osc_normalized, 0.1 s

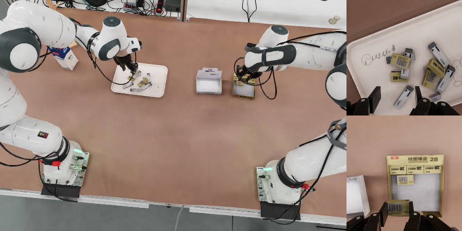R 481 -351 98, -1 6 -100, -8 -100 -6, 38. L 479 282 87, 1 -4 -100, -37 -93 3, 58. Camera -210 -8 1085, 41 2 -91, 9 -100 2

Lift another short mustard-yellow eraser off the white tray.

[0.002, -0.001, -0.018, -0.010, -0.003, 0.002, 1.00, 0.002, 0.000, 0.001, 0.002, -0.005, 0.000, -0.32]
